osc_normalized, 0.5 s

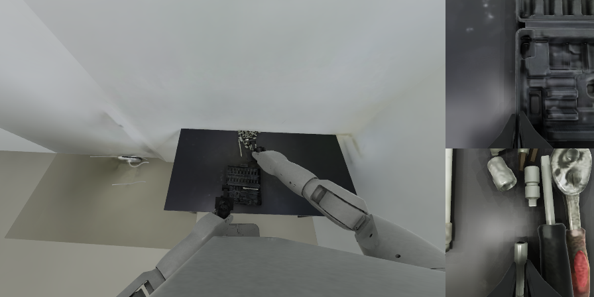R 599 -135 19, 35 5 -94, 17 -98 2, 9. L 321 54 27, 53 -3 -85, -8 -100 -2, 4. Base. Head 0 63. Camera 162 57 976, 46 1 -89, 1 -100 -1

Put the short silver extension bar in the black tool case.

[-0.249, 0.016, 0.341, 0.019, 0.008, 0.372, 1.00, 0.000, 0.000, 0.000, 0.000, 0.000, 0.000, 1.00, 0.000, 0.000, 0.000, 0.000, 0.000]
